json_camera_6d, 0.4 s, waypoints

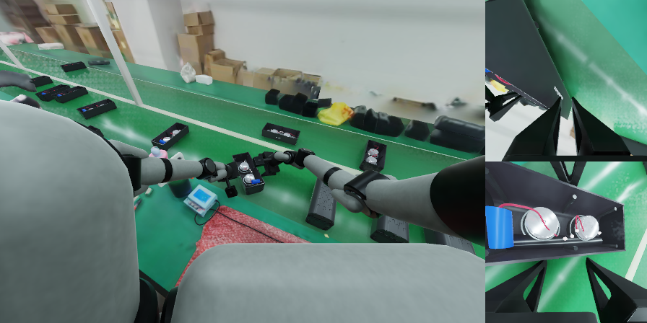R 84 39 811, -57 43 70, -27 -90 34, 66. L -40 58 781, 31 16 94, -92 31 25, 17. Base. Camera 639, 1 -70 -71
{"right": {"position": [0.084, 0.039, 0.811], "rotation": [-0.777, -0.002, -0.629, -0.272, -0.901, 0.338], "gripper": 0.066}, "left": {"position": [-0.040, 0.058, 0.781], "rotation": [0.250, 0.938, -0.239, -0.916, 0.309, 0.255], "gripper": 0.017}, "base": [0.000, 0.000, 0.000]}

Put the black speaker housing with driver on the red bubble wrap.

{"right": {"position": [0.089, 0.040, 0.813], "rotation": [-0.776, -0.005, -0.631, -0.272, -0.900, 0.341], "gripper": 0.067}, "left": {"position": [-0.046, 0.058, 0.782], "rotation": [0.252, 0.938, -0.237, -0.919, 0.309, 0.245], "gripper": 0.018}, "base": [0.000, 0.000, 0.000]}
